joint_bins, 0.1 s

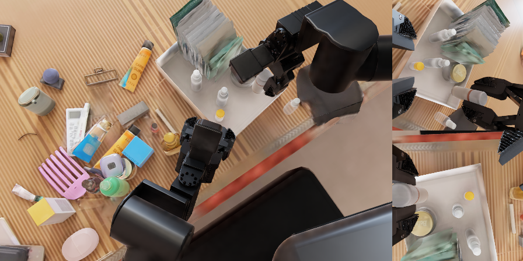R joints -34 -51 59 -119 22 59 74, 369 -207 168, 0 14 -99, 100 -3 0, 31. L joints -12 33 -48 -127 35 57 9, 340 -43 178, 44 -58 -69, -80 -60 0, 42. Camera 218 81 1003, 16 -11 -98, -55 -83 0

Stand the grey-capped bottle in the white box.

127 137 131 138 130 129 126 0 128 128 128 128 128 128 128 127
